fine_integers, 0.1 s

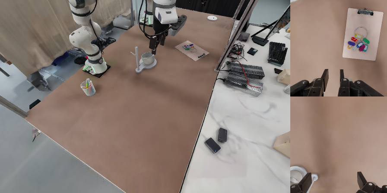R 613 -584 453, -7 1 -100, -4 -100 0, 88. L 634 371 364, 3 -5 -100, -30 -95 4, 25. Camera 859 -1144 868, -30 51 -81, 87 49 -2
61339,-58372,45331,-31333,675,1073,8793,63441,37125,36439,30606,-4759,554,2523

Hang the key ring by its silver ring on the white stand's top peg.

61339,-58372,45331,-31333,675,1073,8793,65359,34762,33619,30441,-6409,693,2561
